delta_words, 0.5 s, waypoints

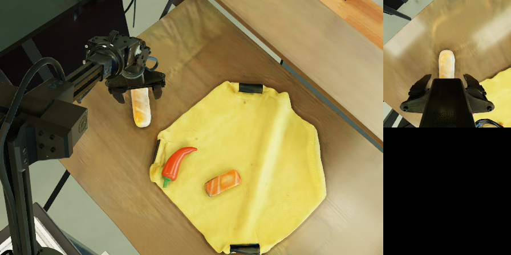R -95 776 377, 1 100 3, 99 -1 14, 55. Camera 824, 0 93 37, 100 0 0

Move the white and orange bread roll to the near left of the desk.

R left 1 down 28 near 5 tipnear 2 tipleft 1 open 1
